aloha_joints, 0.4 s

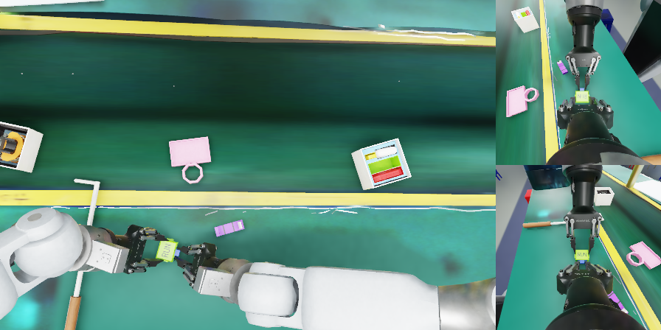R joints 4 66 -89 103 72 -23 13, 342 116 18, 15 59 -79, 97 -25 1, 18. L joints -13 -32 90 -100 -30 9 42, 351 149 26, -11 -46 -88, -97 24 -1, 43. Camera 430 12 868, 13 -6 -99, 0 -100 6
[-0.233, -0.559, 1.576, -1.737, -0.529, 0.161, 0.726, 0.42, 0.072, 1.150, -1.546, 1.795, 1.255, -0.403, 0.219, 0.18]

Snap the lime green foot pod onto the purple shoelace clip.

[-0.233, -0.559, 1.576, -1.737, -0.529, 0.161, 0.726, 0.00, 0.089, 1.129, -1.555, 1.824, 1.253, -0.397, 0.225, 0.23]
